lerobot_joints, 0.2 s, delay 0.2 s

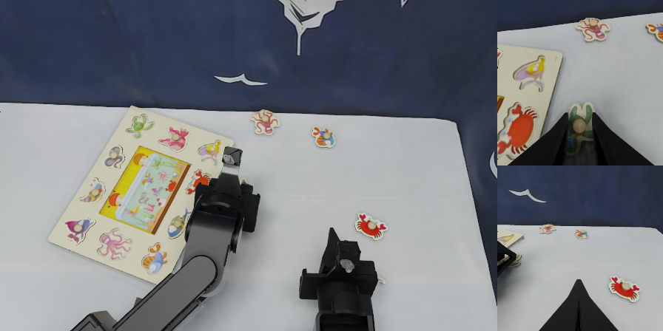R joints 20 8 24 -115 3 -25 19, 335 -141 78, 97 0 -26, 0 -100 0, 0. L joints 12 -5 -44 92 6 34 -49, 442 12 20, 75 -13 -64, -18 -98 -1, 25. Camera 96 -21 747, 47 1 -88, 3 -100 0
{"right_j1.pos": 19.6, "right_j2.pos": 8.1, "right_j3.pos": 23.8, "right_j4.pos": -114.7, "right_j5.pos": 2.6, "right_j6.pos": -24.9, "right_j7.pos": 18.7, "right_grip.pos": 0, "left_j1.pos": 12.2, "left_j2.pos": -4.5, "left_j3.pos": -44.1, "left_j4.pos": 92.0, "left_j5.pos": 6.4, "left_j6.pos": 34.4, "left_j7.pos": -49.0, "left_grip.pos": 25}

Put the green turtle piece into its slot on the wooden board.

{"right_j1.pos": 19.6, "right_j2.pos": 8.1, "right_j3.pos": 23.8, "right_j4.pos": -114.7, "right_j5.pos": 2.6, "right_j6.pos": -24.9, "right_j7.pos": 18.7, "right_grip.pos": 0, "left_j1.pos": 12.0, "left_j2.pos": -4.5, "left_j3.pos": -44.4, "left_j4.pos": 94.6, "left_j5.pos": 5.0, "left_j6.pos": 35.1, "left_j7.pos": -51.6, "left_grip.pos": 25}
